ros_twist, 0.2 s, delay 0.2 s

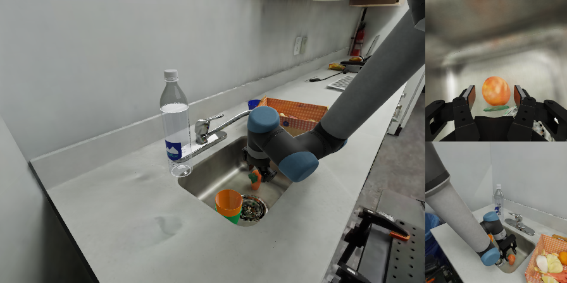R 540 -88 76, 19 -37 -91, -96 13 -26, 54. Camera 250 449 552, 59 -63 -50, -73 -68 -1

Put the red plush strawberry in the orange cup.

twist: {linear: {x: 0.000, y: 0.003, z: 0.009}, angular: {x: 0.00, y: 0.01, z: 0.02}}
gripper: {position: 0.013}
